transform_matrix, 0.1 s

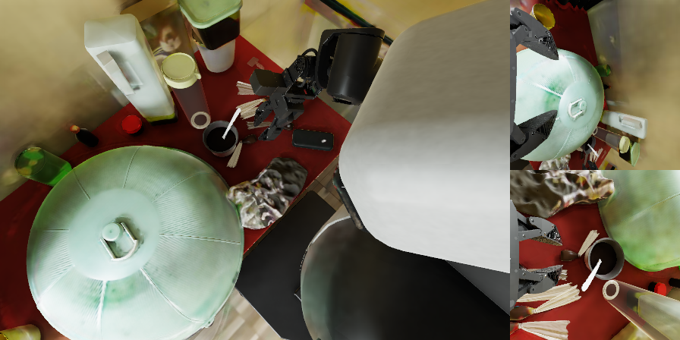R 378 -117 52, 24 44 -87, 87 -49 0, 39. L 268 447 287, 75 -31 -58, -38 -93 1, 92. Camera 143 135 743, 22 -22 -95, -71 -71 0
right matrix: 0.422 0.874 0.242 0.378 0.756 -0.486 0.438 -0.117 0.500 -0.002 -0.866 0.052; gripper: 0.039
left matrix: 0.543 -0.377 0.750 0.268 -0.214 -0.926 -0.311 0.447 0.812 0.008 -0.583 0.287; gripper: 0.092

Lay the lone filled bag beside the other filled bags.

right matrix: 0.423 0.873 0.245 0.382 0.755 -0.488 0.437 -0.114 0.501 0.000 -0.866 0.045; gripper: 0.040
